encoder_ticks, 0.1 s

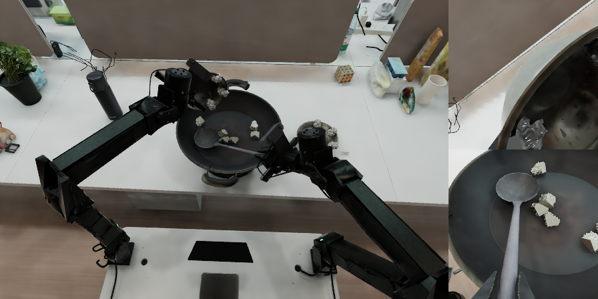R joints 27 52 44 -24 -23 -13, 241 -107 213, 50 70 -50, 80 -60 -4, 15. L joints -34 90 83 -19 -32 26, 441 119 298, 92 0 -39, -25 -77 -59, 4. Camera -178 -34 855, 56 4 -83, 4 -100 -2
2358,2639,2552,1771,1791,1898,15,1656,3067,2993,1837,1681,2346,4

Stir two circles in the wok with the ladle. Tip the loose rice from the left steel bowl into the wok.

2359,2638,2555,1777,1806,1904,0,1655,3070,2992,1847,1692,2341,0
